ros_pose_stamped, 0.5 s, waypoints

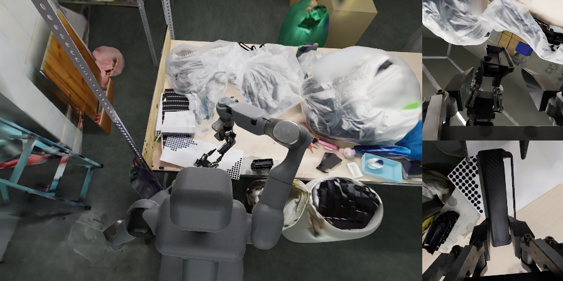R 487 -98 185, -9 -14 -99, 64 75 -17, 26. L 429 -45 169, 77 -64 2, 61 72 -34, 62. Camera -109 -20 1342, 46 2 -89, 9 -100 2
right_pose: {position: {x: 0.4870, y: -0.0982, z: 0.1847}, orientation: {x: -0.345, y: -0.935, z: 0.083, w: 0.020}}
right_gripper: {position: 0.0256}
left_pose: {position: {x: 0.4287, y: -0.0450, z: 0.1686}, orientation: {x: 0.120, y: 0.691, z: -0.356, w: 0.617}}
left_gripper: {position: 0.0619}

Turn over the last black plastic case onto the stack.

right_pose: {position: {x: 0.4871, y: -0.0980, z: 0.1847}, orientation: {x: -0.345, y: -0.935, z: 0.083, w: 0.020}}
right_gripper: {position: 0.0151}
left_pose: {position: {x: 0.4412, y: -0.0558, z: 0.1685}, orientation: {x: 0.121, y: 0.692, z: -0.356, w: 0.617}}
left_gripper: {position: 0.0626}
